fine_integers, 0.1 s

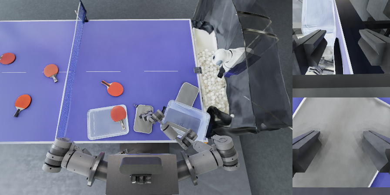R 383 -11 42, 39 17 -91, 39 -92 0, 59. L 62 106 16, 42 -90 -13, -5 12 -99, 47. Camera 43 -22 1448, 34 0 -94, -1 -100 0
38319,-1052,4239,-29256,-5923,-6442,5917,6183,10650,1558,-4563,21217,-18517,4728

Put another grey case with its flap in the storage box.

34989,-1405,4026,-29450,-5684,-6353,6010,6183,10644,1579,-4570,21212,-18522,4768
